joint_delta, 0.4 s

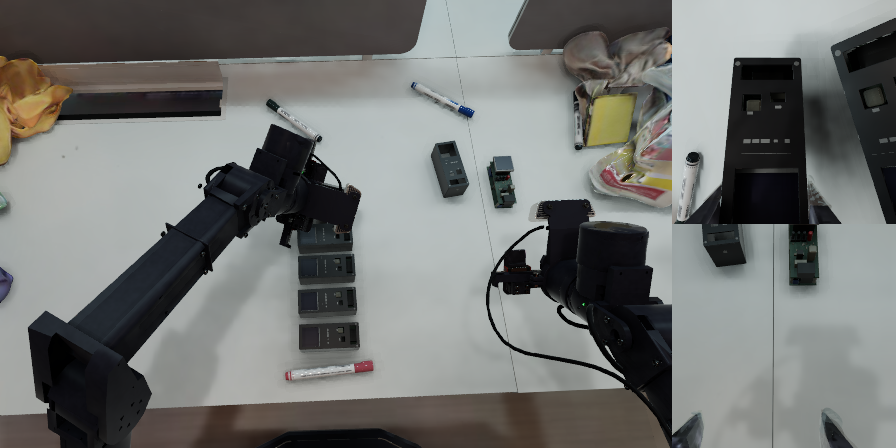R joints 1 74 56 -35 0 0, 345 -300 142, 58 0 -82, 1 -100 1, 57. L joints -29 128 111 -40 3 83, 490 21 79, 41 -33 -85, -81 30 -50, 39. Camera 158 -3 756, 38 -2 -93, -3 -100 1

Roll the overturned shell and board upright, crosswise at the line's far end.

R500500500500500500501 L575574593411724376461
